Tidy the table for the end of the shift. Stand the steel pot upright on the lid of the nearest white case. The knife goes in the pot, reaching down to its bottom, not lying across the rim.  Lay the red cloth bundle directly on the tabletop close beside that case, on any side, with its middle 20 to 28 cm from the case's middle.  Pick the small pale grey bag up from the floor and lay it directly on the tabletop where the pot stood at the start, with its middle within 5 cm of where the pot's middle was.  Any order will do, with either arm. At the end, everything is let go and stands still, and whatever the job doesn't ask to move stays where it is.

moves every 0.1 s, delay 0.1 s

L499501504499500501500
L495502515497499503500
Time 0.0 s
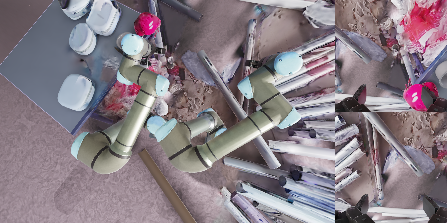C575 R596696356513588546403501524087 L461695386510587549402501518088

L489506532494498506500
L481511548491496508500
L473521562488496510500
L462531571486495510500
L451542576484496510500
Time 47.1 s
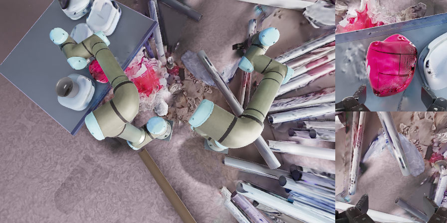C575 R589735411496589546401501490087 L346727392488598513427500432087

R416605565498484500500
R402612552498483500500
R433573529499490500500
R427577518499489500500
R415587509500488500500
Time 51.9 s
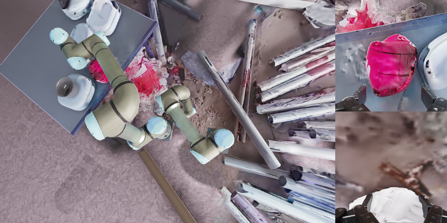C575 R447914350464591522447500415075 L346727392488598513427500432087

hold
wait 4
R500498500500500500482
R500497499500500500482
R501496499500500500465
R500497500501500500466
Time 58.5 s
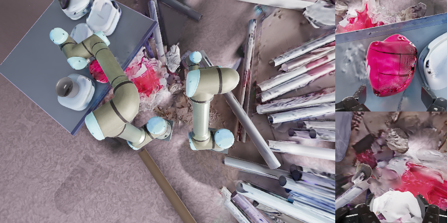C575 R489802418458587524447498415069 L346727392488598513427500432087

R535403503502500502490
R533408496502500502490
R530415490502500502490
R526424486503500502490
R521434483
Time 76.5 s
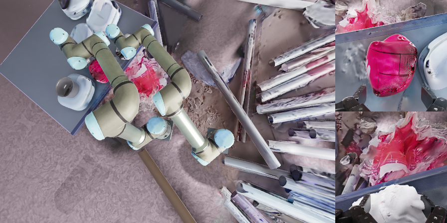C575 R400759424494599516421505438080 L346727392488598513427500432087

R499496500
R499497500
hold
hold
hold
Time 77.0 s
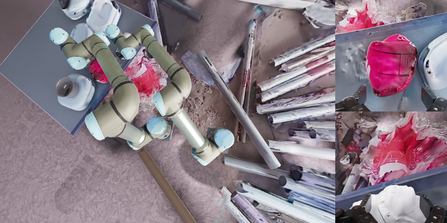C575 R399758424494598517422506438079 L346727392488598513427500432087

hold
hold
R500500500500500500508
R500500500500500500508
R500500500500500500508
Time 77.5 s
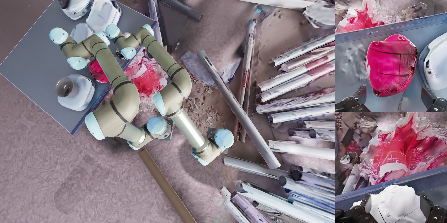C575 R399758424494598517422506438083 L346727392488598513427500432087

hold
hold
hold
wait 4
R500494499501500501500
R501488499
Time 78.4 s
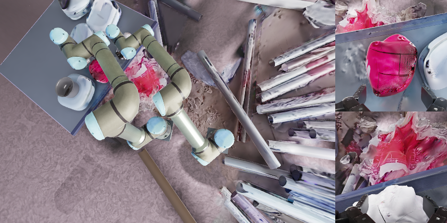C575 R399758424494598517422506438087 L346727392488598513427500432087

R501483499502500502500
R500483499502500502500
R500483499503500503500
R500484499503500502500
R501484499502500502500
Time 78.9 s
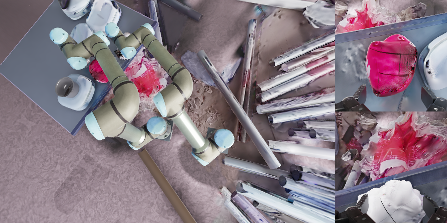C575 R399751423491598520421505438087 L346727392488598513427500432087

R501484499502500502500
R501484499502500502500
R501484500503500502500
R501483500503500502500
R500483499503500502500
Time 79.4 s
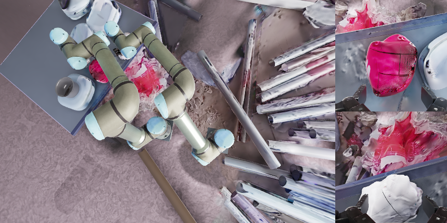C575 R400745423488597523421505438087 L346727392488598513427500432087

R500483499
R500484499502500502500
R501483499502500502500
R501484499503500502500
R501490500
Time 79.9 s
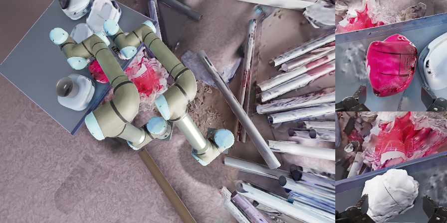C575 R400736422485595527421505439087 L346727392488598513427500432087

R500496500
hold
hold
hold
hold
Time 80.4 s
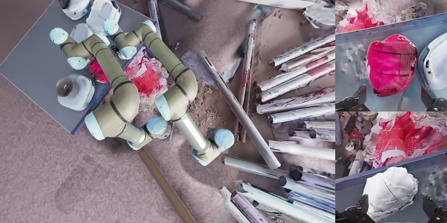C575 R400734422485595529421506439087 L346727392488598513427500432087

hold
hold
hold
hold
hold
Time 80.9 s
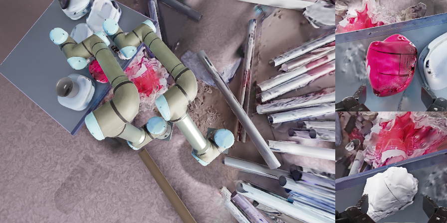C575 R400734422485595529421506439087 L346727392488598513427500432087

hold
hold
hold
hold
hold
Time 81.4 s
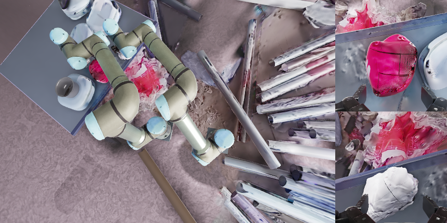C575 R400734422485595529421506439087 L346727392488598513427500432087

done
